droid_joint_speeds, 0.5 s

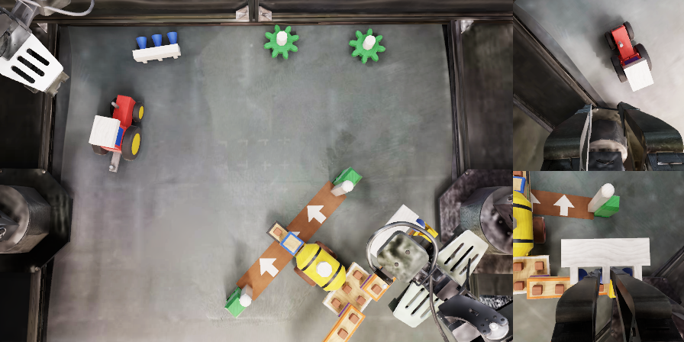R joints 33 -21 31 -25 87 73, -38 -237 200, 42 14 -90, 75 -60 26, 8. L joints 55 -18 16 0 91 -2, 214 322 238, 0 -1 -100, -56 -83 1, 27. Camera -6 -8 861, 12 1 -99, 0 -100 -1

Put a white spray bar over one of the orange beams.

[0.64, -0.17, 0.28, -0.10, -0.11, 0.87, 1.00, 0.00, 0.00, 0.00, 0.00, 0.00, 0.00, 0.58]
